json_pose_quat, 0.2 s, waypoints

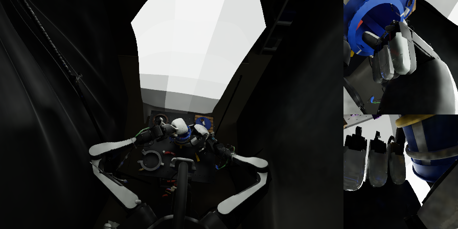R 482 -27 56, -13 98 -18, -99 -13 0, 89, tips 33 130 70, 37 13 79, 22 74 4, 36 74 -10, 49 73 -28. L 442 34 128, -11 -13 -98, 76 -66 0, 20, tips 23 -94 83, 24 -46 84, 23 -73 23, 40 -70 13, 57 -68 2. Camera -108 38 1168, 56 4 -83, 11 -99 3
{"right": {"position": [0.482, -0.027, 0.056], "rotation": [0.423, -0.579, 0.504, 0.481], "gripper": 0.089, "thumb": [0.033, 0.130, 0.070], "index": [0.037, 0.013, 0.079], "middle": [0.022, 0.074, 0.004], "ring": [0.036, 0.074, -0.010], "little": [0.049, 0.073, -0.028]}, "left": {"position": [0.442, 0.034, 0.128], "rotation": [0.037, 0.906, 0.414, -0.080], "gripper": 0.020, "thumb": [0.023, -0.094, 0.083], "index": [0.024, -0.046, 0.084], "middle": [0.023, -0.073, 0.023], "ring": [0.040, -0.070, 0.013], "little": [0.057, -0.068, 0.002]}}

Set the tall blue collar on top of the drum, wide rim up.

{"right": {"position": [0.483, -0.029, 0.056], "rotation": [0.424, -0.577, 0.506, 0.481], "gripper": 0.094}, "left": {"position": [0.441, 0.033, 0.130], "rotation": [0.039, 0.907, 0.412, -0.082], "gripper": 0.026}}
